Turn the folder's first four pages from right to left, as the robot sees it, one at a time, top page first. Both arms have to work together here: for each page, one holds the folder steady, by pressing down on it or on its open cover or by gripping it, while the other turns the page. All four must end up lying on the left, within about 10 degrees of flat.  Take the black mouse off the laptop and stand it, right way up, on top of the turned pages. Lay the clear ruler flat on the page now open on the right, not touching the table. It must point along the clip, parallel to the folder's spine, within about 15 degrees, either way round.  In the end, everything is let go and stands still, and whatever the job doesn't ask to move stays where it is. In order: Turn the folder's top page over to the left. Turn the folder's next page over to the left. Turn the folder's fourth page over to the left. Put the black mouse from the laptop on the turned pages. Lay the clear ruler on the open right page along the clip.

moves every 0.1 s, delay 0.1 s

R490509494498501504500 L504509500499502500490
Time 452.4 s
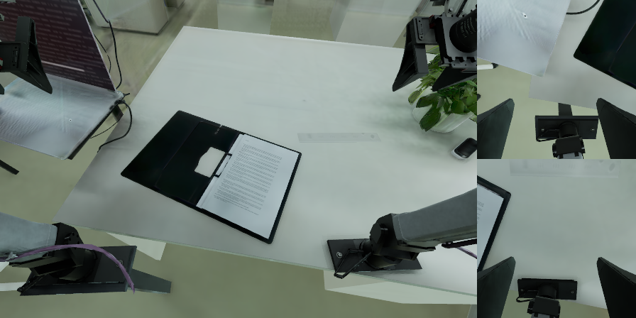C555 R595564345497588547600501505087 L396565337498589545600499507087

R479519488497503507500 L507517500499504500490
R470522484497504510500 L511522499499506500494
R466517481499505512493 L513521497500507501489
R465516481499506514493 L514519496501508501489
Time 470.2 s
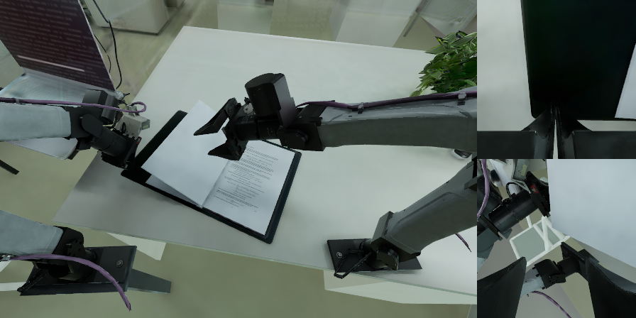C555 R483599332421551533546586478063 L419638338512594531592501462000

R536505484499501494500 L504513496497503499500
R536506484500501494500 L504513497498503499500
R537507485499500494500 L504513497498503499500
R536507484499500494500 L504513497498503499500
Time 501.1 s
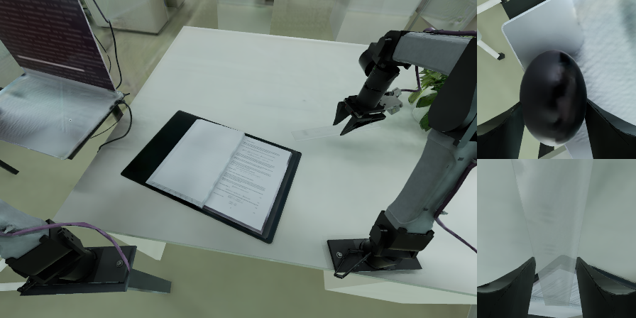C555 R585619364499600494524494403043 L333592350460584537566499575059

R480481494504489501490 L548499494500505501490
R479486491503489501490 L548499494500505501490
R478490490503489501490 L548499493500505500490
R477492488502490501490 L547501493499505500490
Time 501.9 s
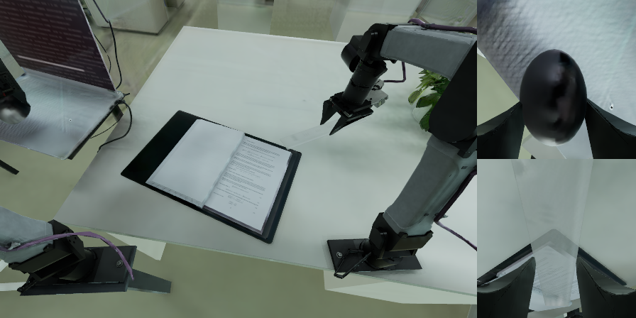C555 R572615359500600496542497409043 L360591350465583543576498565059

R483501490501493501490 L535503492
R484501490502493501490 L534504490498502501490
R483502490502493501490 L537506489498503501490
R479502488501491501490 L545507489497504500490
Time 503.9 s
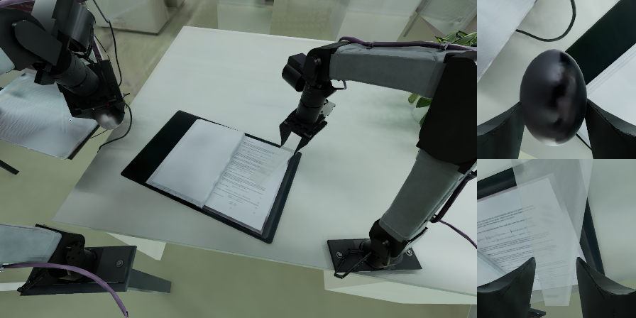C555 R541619344501600497574498432043 L421591348480583553592496540059

R485507490499495501490 L524522493497501503490
R485508490499495500490 L522527494497501503490
R483510490499494500490 L524530494497502504490
R478511488499493500490 L531534493497504504490
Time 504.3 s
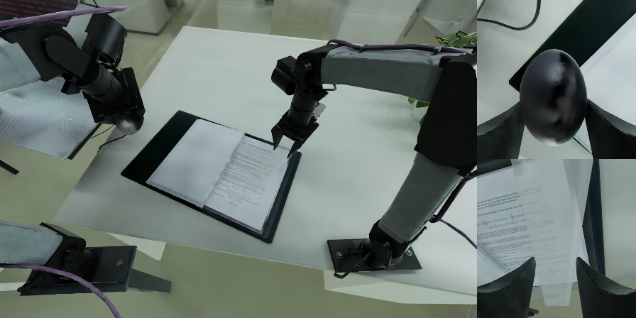C555 R536620341500600499579499438043 L432595347484582554594495535059

R484511491498495500490 L521530493496502504490
R484513493498495499490 L520529492497501504490
R482513493498495500490 L523530493498502504490
R476513492499493500490 L530534492498504505490
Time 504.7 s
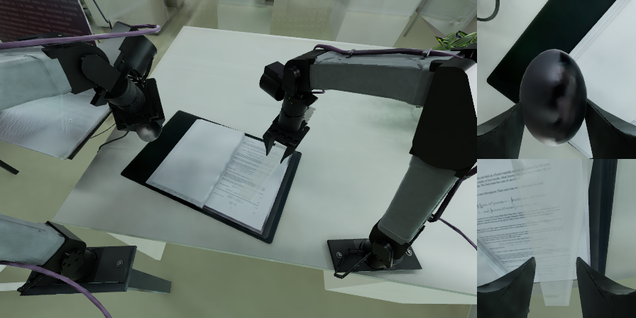C555 R530621337501600498583498444043 L443601347487583555595495530058

R481509496500495501490 L519531492497502505490
R480509497500495501490 L518532492497502505490
R478509498501495502490 L520532493498502505490
R474512496500494501490 L527536492498504505490
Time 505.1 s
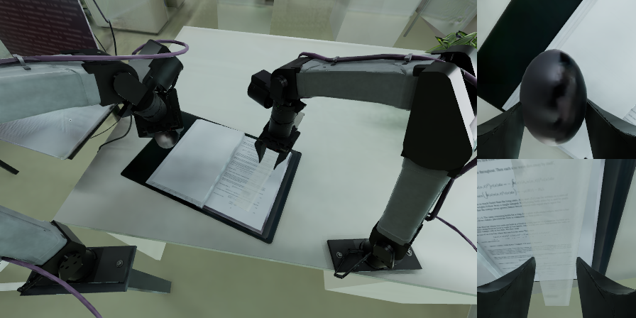C555 R525624333502600497587497451043 L453607347490583556597495525058

R480510497500495501490 L518532491497503506490
R482513499500496501490 L513536491497502505490
R483517500501497502490 L512540493498501505490
R482522499500496501490 L515547491498502506490
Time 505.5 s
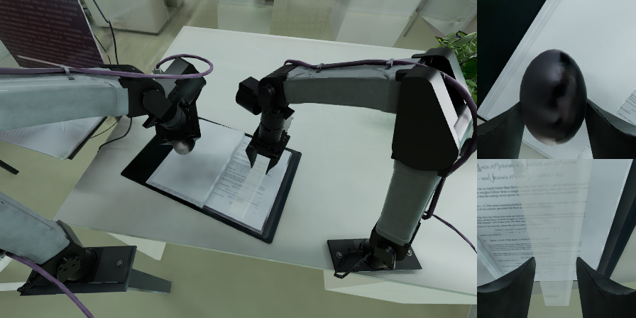C555 R519627331502600498590498456043 L463614347493583556598494520058

R488519498499497500490 L506541489497502507490
R495521498 L497534490497500506490
R497521501 L491528492499499505490
R500522499 L491527493499499505490
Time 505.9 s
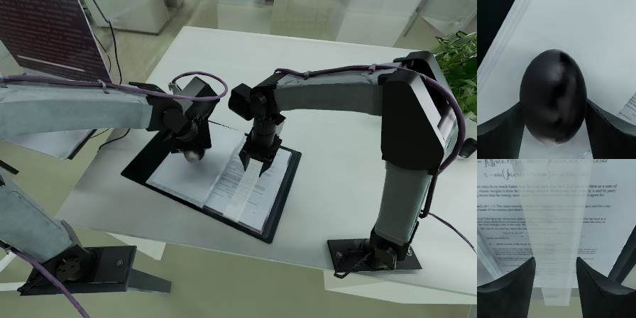C555 R515631332500600499591500459043 L469623346495583556598495517058

R504525495497500498490 L489528491498499506490
R504522495497500498490 L489524491498499506490
R504518495497500498490 L489520491498499506490
R503514496497500498490 L490516492498499506490
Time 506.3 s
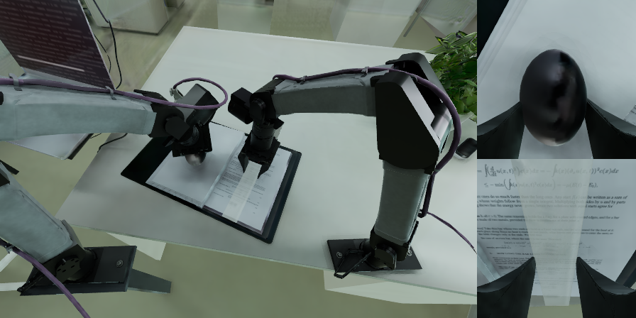C555 R515634332499600500591501459043 L468627346495583556598495518058

R503513496497500498490 L490515492498499506490
R503512496497500498490 L490515492498500506490
R503512496497500498490 L491514492498500506490
R503511496497500499524 L492512493498500505522
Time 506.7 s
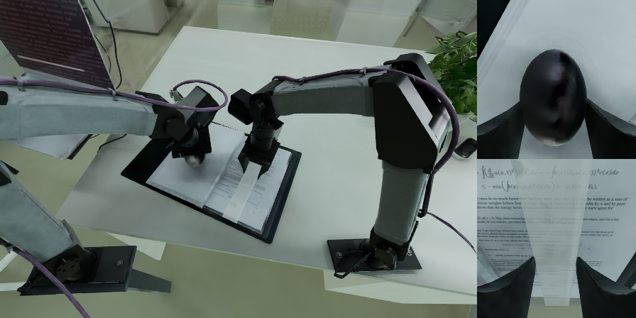C555 R515635332500600499591500459043 L467628346493583555598497518058

R502510496498500499524 L495507496499500503522
R502506497498500499517 L497503498500500501517
R500503499 L498502498
R500501499
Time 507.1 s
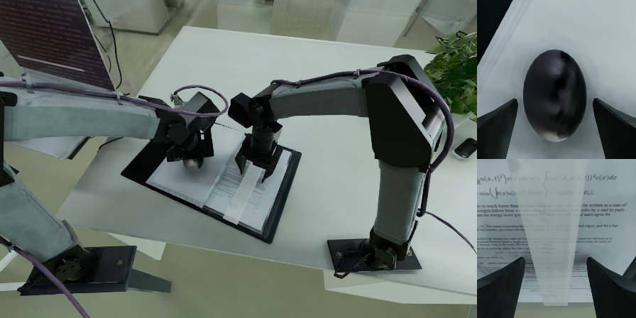C555 R516637331501600498591498459065 L466630345490583554598500518079

hold
R499488499 L501486500
R500476499 L501474500
R498454502 L503451502
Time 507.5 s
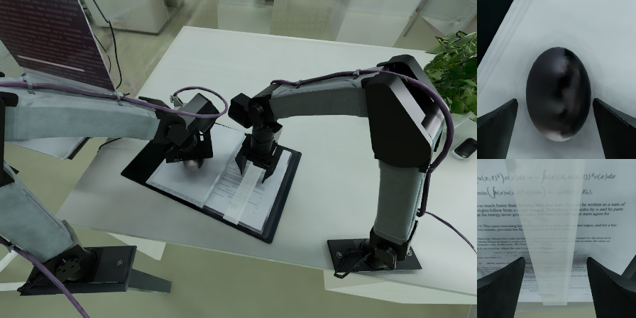C555 R517637330503600496591496459065 L464631343488584553598503518079

R492434508504500504500 L509428508504500496500
R494422509506500506500 L507414514507500493500
R500416506507500508500 L501411517508500492500
R500435506508500508500 L498437513506500494500
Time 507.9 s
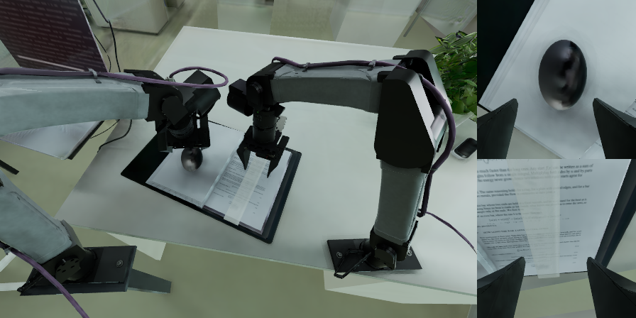C555 R518623328507599491591489459065 L464614343486585550598506518079

R497457508508500508500 L499462511505500495500
R498476506506500505500 L499482506502501497500
R500482504504500503500 L498487504
R500482505504500503500 L498486504502500497500
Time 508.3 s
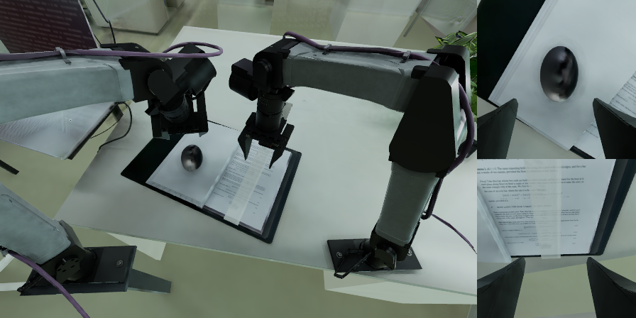C555 R518613329504600494591494459065 L464605344488584553598502518079

R500482505504500504500 L499486504502500497500
R499484505504500504500 L500487504502500497500
R500487504503500503500 L501489502502501497500
R500491503 L501493501
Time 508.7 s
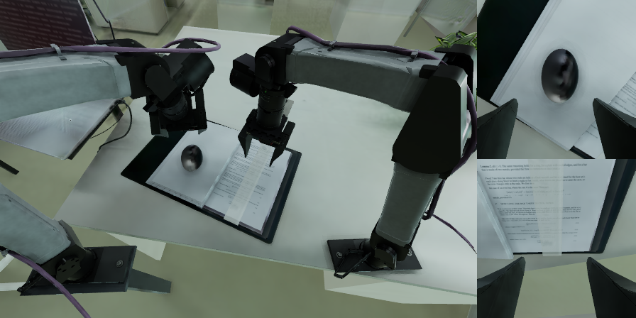C555 R517610329502600496591497459065 L464603345489583554598501518079

R501497501 L501497500
hold
hold
hold
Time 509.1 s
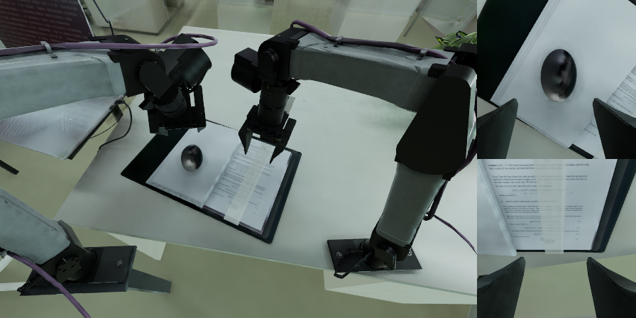C555 R517609330500600498591499459065 L464602345490583555598500517079

hold
hold
hold
hold
